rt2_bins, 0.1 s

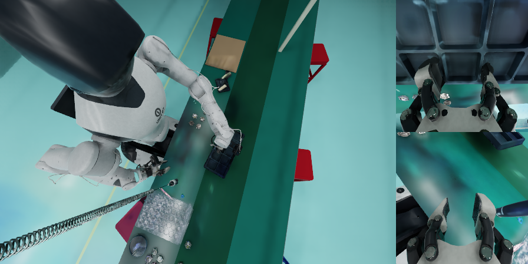R 151 -185 98, 64 62 -46, 75 -63 20, 45. L 454 52 82, 10 -2 -99, -17 -99 1, 73. Camera 361 -156 1010, -10 27 -96, 94 34 -1

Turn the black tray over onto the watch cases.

0 140 146 129 120 109 138 161 117 140 133 128 133 120 148
